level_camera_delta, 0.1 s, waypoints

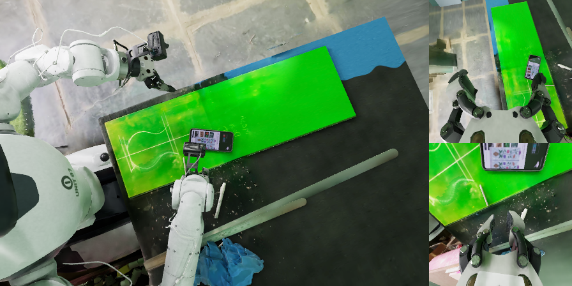R -48 1048 41, 1 96 28, 100 1 -8, 24. L -124 889 351, 80 58 17, 21 0 -98, 120. Camera 1162, 1 99 14, 100 -1 0

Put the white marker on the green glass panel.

R469522519498474499499
